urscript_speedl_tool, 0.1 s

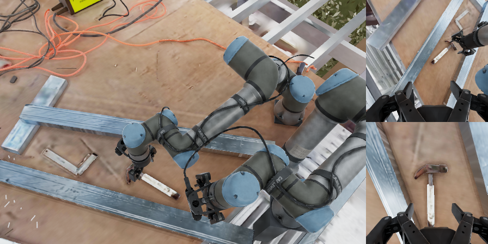R -161 1157 450, 0 100 0, 53 0 85, 88. L 58 935 263, -26 95 19, -30 -27 92, 88. Camera 1287, 0 86 51, 100 0 0

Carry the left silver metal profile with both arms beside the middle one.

speedl(in_tool([0.000, 0.000, 0.000, 0.00, 0.00, 0.00]), a=5) # right
rq_move(1) # right
speedl(in_tool([0.044, -0.133, 0.111, -0.09, -0.48, -1.26]), a=5) # left
rq_move(0) # left
